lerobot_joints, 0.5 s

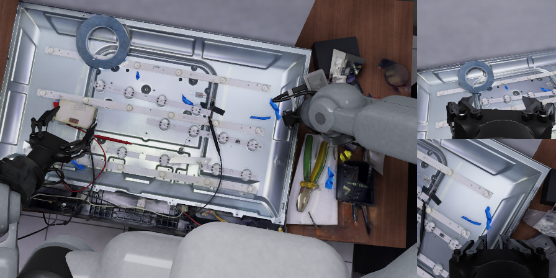R joints 54 53 -117 115 134 -24 24, 399 -127 148, 15 17 -97, 53 -85 -7, 23. L joints 117 -69 -73 -137 -25 34 32, 297 332 242, 79 -22 -57, -26 -97 1, 89. Camera 108 13 1361, 17 3 -99, 17 -99 0
{"right_j1.pos": 53.6, "right_j2.pos": 52.8, "right_j3.pos": -116.7, "right_j4.pos": 115.2, "right_j5.pos": 133.9, "right_j6.pos": -23.6, "right_j7.pos": 24.4, "right_grip.pos": 26, "left_j1.pos": 116.6, "left_j2.pos": -69.4, "left_j3.pos": -72.8, "left_j4.pos": -136.6, "left_j5.pos": -24.6, "left_j6.pos": 33.5, "left_j7.pos": 31.7, "left_grip.pos": 100}

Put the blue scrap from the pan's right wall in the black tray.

{"right_j1.pos": 52.5, "right_j2.pos": 60.6, "right_j3.pos": -116.4, "right_j4.pos": 112.0, "right_j5.pos": 137.4, "right_j6.pos": -23.2, "right_j7.pos": 25.7, "right_grip.pos": 25, "left_j1.pos": 116.6, "left_j2.pos": -69.4, "left_j3.pos": -72.8, "left_j4.pos": -136.6, "left_j5.pos": -24.6, "left_j6.pos": 33.5, "left_j7.pos": 31.7, "left_grip.pos": 100}
